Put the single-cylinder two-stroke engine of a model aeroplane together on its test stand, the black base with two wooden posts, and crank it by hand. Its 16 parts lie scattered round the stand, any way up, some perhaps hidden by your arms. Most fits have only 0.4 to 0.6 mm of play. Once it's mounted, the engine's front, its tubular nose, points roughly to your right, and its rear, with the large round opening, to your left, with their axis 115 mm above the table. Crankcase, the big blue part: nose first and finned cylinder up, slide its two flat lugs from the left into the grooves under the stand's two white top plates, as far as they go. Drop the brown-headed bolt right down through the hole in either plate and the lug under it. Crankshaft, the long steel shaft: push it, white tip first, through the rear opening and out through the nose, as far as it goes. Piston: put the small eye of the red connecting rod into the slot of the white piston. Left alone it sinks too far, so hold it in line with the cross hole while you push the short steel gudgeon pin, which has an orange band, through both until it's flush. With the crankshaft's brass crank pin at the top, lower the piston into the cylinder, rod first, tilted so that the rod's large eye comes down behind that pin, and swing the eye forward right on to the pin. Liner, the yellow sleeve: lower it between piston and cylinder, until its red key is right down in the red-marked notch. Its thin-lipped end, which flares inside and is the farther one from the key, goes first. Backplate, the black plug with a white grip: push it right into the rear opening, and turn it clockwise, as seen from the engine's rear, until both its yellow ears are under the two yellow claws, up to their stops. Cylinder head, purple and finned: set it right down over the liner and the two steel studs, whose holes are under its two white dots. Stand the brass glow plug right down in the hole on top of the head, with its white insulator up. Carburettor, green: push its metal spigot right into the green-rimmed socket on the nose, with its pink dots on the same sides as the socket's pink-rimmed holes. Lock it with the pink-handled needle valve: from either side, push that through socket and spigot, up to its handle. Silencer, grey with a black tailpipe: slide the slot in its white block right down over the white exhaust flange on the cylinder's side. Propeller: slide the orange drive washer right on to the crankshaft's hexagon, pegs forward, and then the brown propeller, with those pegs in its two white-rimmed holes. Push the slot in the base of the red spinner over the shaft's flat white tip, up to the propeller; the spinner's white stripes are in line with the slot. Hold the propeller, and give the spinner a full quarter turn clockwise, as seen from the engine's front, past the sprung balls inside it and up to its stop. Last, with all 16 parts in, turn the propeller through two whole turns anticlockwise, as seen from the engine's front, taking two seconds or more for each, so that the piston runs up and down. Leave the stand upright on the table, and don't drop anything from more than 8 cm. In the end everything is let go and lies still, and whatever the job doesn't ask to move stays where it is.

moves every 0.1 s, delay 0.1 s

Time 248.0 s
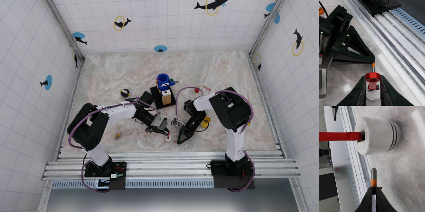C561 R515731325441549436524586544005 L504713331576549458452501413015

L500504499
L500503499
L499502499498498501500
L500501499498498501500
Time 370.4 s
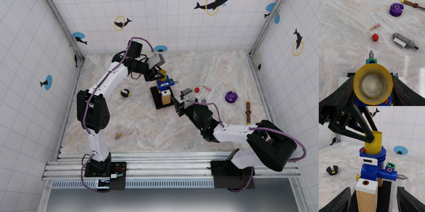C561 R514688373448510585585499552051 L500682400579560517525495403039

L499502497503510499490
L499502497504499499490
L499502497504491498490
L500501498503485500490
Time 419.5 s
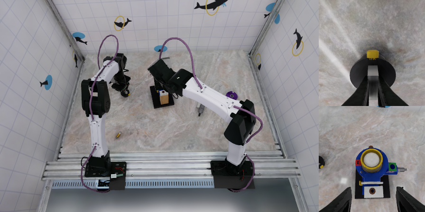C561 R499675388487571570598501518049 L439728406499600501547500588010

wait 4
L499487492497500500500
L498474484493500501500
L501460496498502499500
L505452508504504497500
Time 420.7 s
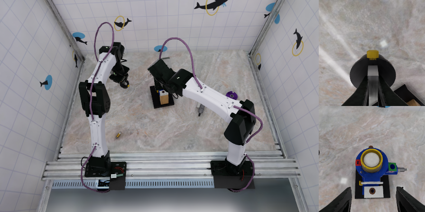C561 R499675388487571570598501518049 L442712411504599509553490584010

L535511557533537483500
L537512557537540483500
L535503555542541485500
L533492555547541485500
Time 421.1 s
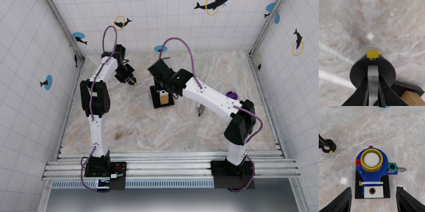C561 R499675388487571570598501518049 L452719421525594524573466559010

L530483550550541488500
L528473546553541489500
L527466538556540492500
L526461532558539493500
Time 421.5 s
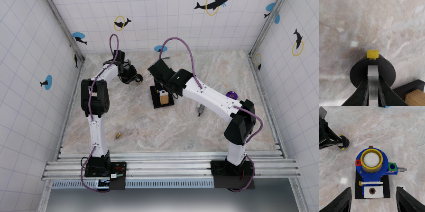C561 R499675388487571570598501518049 L460724430547579539581444516010

L524457522560538495500
L522449517562537496500
L519445509565536497500
L517440503566535498500
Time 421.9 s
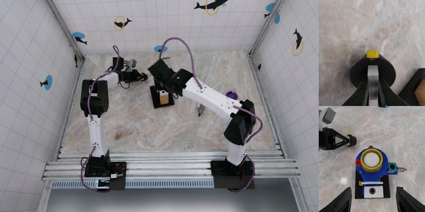C561 R499675388487571570598501518049 L467725432565560547575443467010

L515438494568534500500
L514435487569533501500
L512436478570531501500
L510434472571530502500
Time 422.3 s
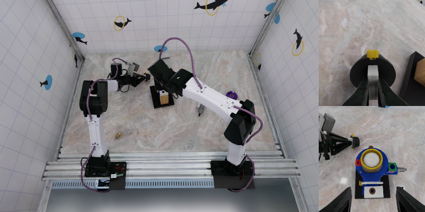C561 R499675388487571570598501518049 L471723428580538547559467426010

L508434465572529502500
L506435460573528503500
L504439454573526503500
L502444449572525504500
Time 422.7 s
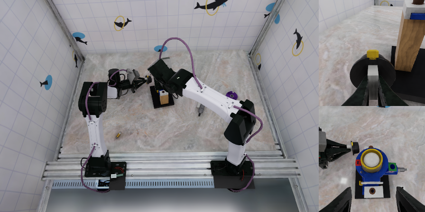C561 R499675388487571570598501518049 L474717418591518538537510408010

L501453447566523504500
L500459446561520504500
L502465455550516502500
L504469463541512502500
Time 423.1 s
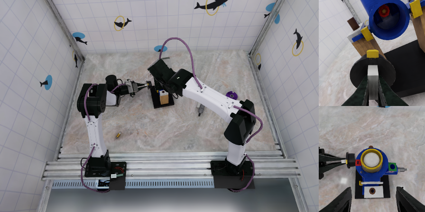C561 R499675388487571570598501518049 L475713404597506525519552416010

L508471476531508501500
L513474483524506500500
L515474488519505500500
L518475489516505499500
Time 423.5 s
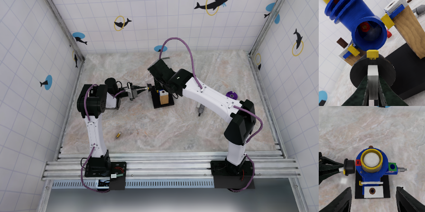C561 R499675388487571570598501518049 L476712399598503520513567427010

L513477491514503499500
L506477494513502499500
L502478496513500499500
L501479497512500499500
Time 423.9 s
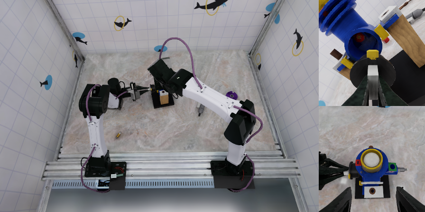C561 R499675388487571570598501518049 L480711397599502516511569428010

L500479497512500499500
L500479497512500499500
L500480497511500499500
L501483497509500500500
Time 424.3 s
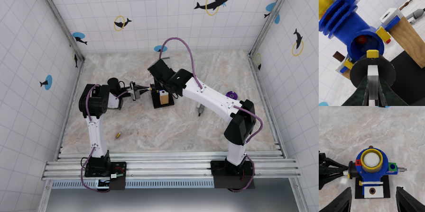C561 R499675388487571570598501518049 L480709397599501517511571431010

L501490497506500500500
L500498497
L500503498
L501504498
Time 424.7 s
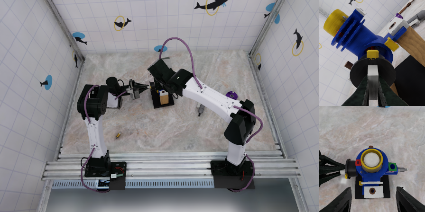C561 R499675388487571570598501518049 L480705397599499517511577437010

L501503499
L501503499
L500503500
L500503500
L500503500
L500503500
L500503500
L500502500
L500503500
L500502500
L500502500
L500502500
L500502500
L503502501
L506502501
L507502501
L508502502
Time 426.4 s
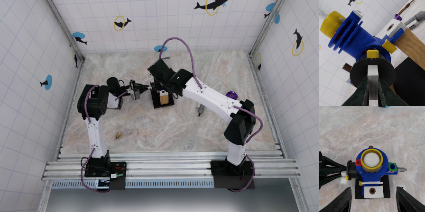C561 R499675388487571570598501518049 L481705396599500515510577437010

L507502503
L505502504
L502502505
L500502506
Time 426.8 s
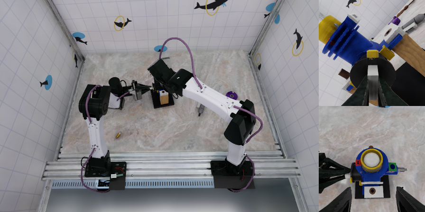C561 R499675388487571570598501518049 L483705395599500514509577436010

L499502506
L499502506
L499502505
L499502505
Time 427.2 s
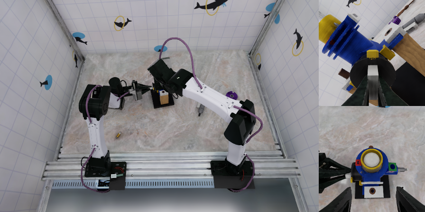C561 R499675388487571570598501518049 L483706395599500515510576436010

L500501504
L500501503
L500501502
hold
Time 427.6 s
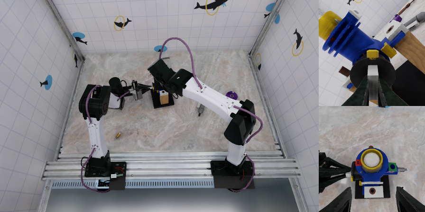C561 R499675388487571570598501518049 L483706396599500516511576436010

hold
hold
hold
hold
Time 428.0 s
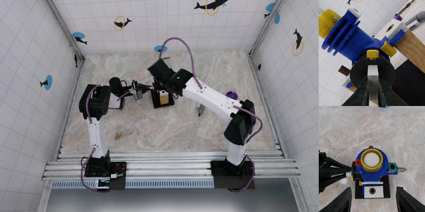C561 R499675388487571570598501518049 L483706396599500516511576436010

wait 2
L501499500
L502499501
L503500501
L504500501
L504501500
L505500500
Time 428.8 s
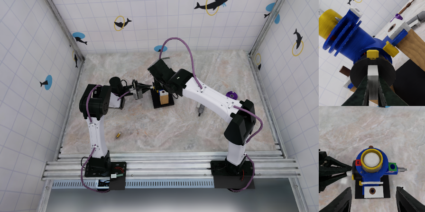C561 R499675388487571570598501518049 L484706397599500516511576436010

L503500500
L502500501
hold
hold
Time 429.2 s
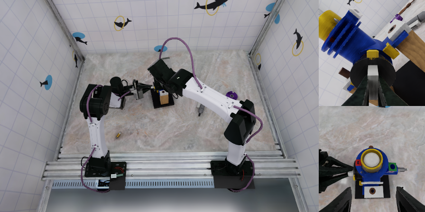C561 R499675388487571570598501518049 L485706397599500516511576436010

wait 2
L503501500
L505501501
L507501501501500500500
L507500501
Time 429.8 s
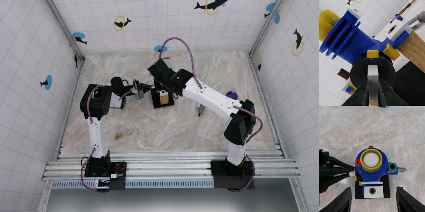C561 R499675388487571570598501518049 L486706397599500516510576436010

L506500501
L504500501
L504500501
L503500501
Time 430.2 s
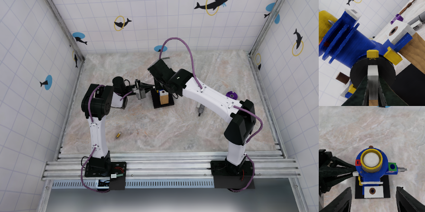C561 R499675388487571570598501518049 L488706397599500516510577437010

L504501501
L503500501
L503500501
L504500501
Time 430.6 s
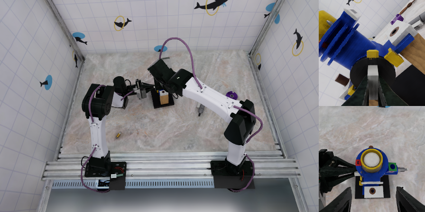C561 R499675388487571570598501518049 L489706397599500516510577437010

L504500501
L504500501
L503501501
L503501501
L503501501
L500500500
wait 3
L500500500507500502500
L501501500514500503500
L501500501518499504500
L501500501520499504500
L501500501520499504500
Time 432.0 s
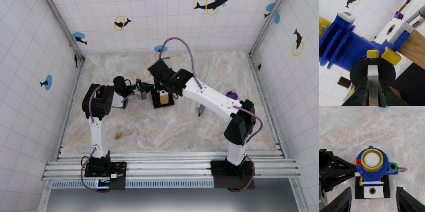C561 R499675388487571570598501518049 L489706397599500516509584447010

L501499501520499504500
L501499501520499504500
L501499501520499504500
L500499501521499504500
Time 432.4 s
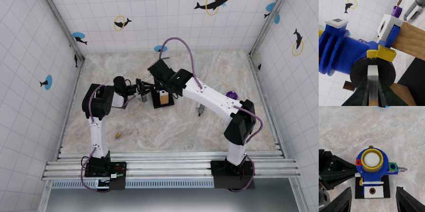C561 R499675388487571570598501518049 L489706397599500515505593464010

L500499501521499504500
L500499501521499504500
L500499501521499504500
L500499501520499504500
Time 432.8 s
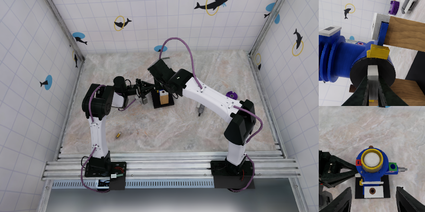C561 R499675388487571570598501518049 L489707397599501515502598483010

L500499501520499504500
L500499501519499504500
L500499501518498504500
L500499501512498503500
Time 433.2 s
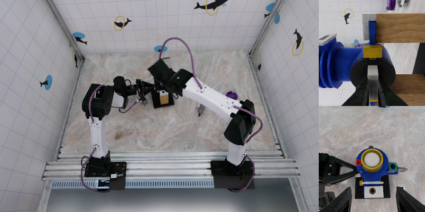C561 R499675388487571570598501518049 L489707397599501515499600501010

L500500500500500500500
L500500500500500500500
hold
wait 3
L500501500500500500514
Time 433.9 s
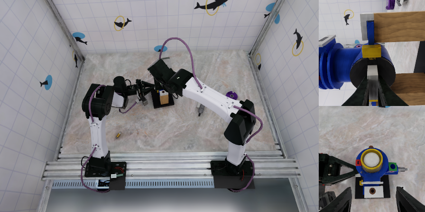C561 R499675388487571570598501518049 L489707397599501515499600503010

L500501500500500500510
L500501500500500500506
L498501499
L498501500
